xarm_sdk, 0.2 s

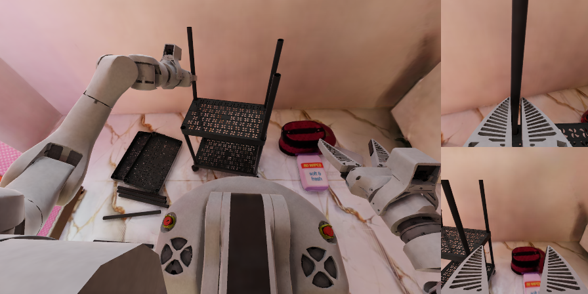R 339 -263 539, 94 -1 -35, 0 -100 2, 119. L 716 229 485, 78 -16 -60, -19 -98 2, 17. Base. Head 5 55. Camera 39 32 950, 56 9 -82, 7 -100 -6
right.set_servo_cartesian([339.3, -262.9, 538.6, 176.6, -69.3, 3.3])
right.set_gripper_position(840)
left.set_servo_cartesian([716.2, 229.4, 485.2, 177.6, -53.3, -8.9])
left.set_gripper_position(122)
base.move(0.0, 0.0, 0.0)
head.move(5.5, 55.5)

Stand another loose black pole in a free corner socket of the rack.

right.set_servo_cartesian([339.4, -262.9, 538.5, 176.6, -69.3, 3.3])
left.set_servo_cartesian([714.3, 227.5, 485.3, 177.0, -55.4, -9.0])
left.set_gripper_position(0)
